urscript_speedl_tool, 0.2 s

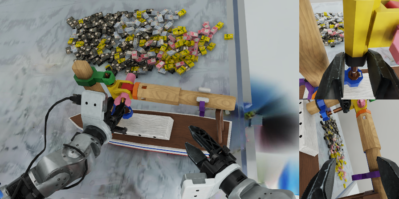R -36 555 281, -59 -1 81, 29 -94 19, 49. L -194 557 398, 32 27 91, 94 0 -34, 24. Camera 717, -17 81 56, 98 21 0

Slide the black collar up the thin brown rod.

speedl(in_tool([0.000, 0.000, 0.000, 0.00, 0.00, 0.00]), a=5) # right
rq_move(99) # right
speedl(in_tool([-0.004, 0.004, -0.001, 0.01, -0.01, -0.02]), a=5) # left
rq_move(144) # left
